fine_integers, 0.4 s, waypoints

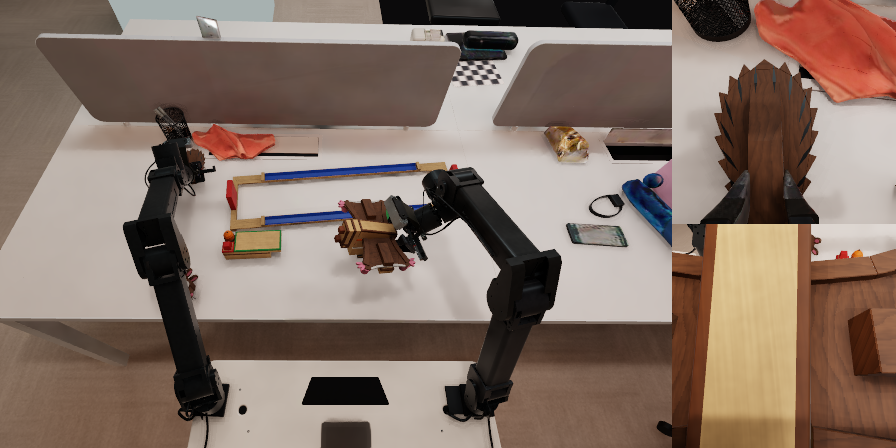R 317 -81 184, -23 83 -51, 97 23 -6, 31. L 629 466 58, 72 11 -69, 17 -98 3, 22. Camera -93 41 915, 53 -2 -85, 0 -100 2
31695,-8104,18435,-13913,-16930,-7220,3119,62927,46617,5772,-28368,-2689,-12243,2191

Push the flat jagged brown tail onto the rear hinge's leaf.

30897,-5703,20835,-13759,-15198,-6649,0,63924,42616,9772,-28494,-2392,-15173,0
